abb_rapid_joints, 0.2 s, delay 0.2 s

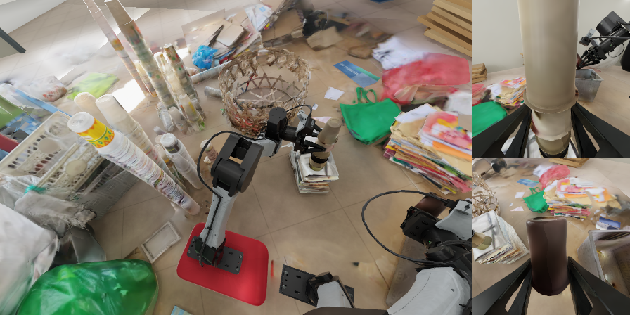R joints -54 69 42 -19 -29 -24, 259 -385 399, 76 -21 -62, -29 -96 -4, 51. L joints -15 135 85 53 82 -2, 448 -122 403, -12 -99 1, -99 12 -2, 58. Camera 42 0 948, 44 26 -86, 29 -95 -14
T_ROB_R: MoveAbsJ [-53.7,68.9,42.4,-18.8,-29.1,-23.7], vmax, fine, tool0;
T_ROB_R: g_MoveTo 51.0;
T_ROB_L: MoveAbsJ [-15.0,135.0,84.9,53.0,81.7,-1.8], vmax, fine, tool0;
T_ROB_L: g_MoveTo 58.1;

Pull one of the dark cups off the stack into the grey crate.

T_ROB_R: MoveAbsJ [-61.3,80.5,54.4,-30.5,-30.7,-35.7], vmax, fine, tool0;
T_ROB_R: g_MoveTo 48.5;
T_ROB_L: MoveAbsJ [-15.1,134.4,84.8,51.7,81.1,-1.4], vmax, fine, tool0;
T_ROB_L: g_MoveTo 58.2;
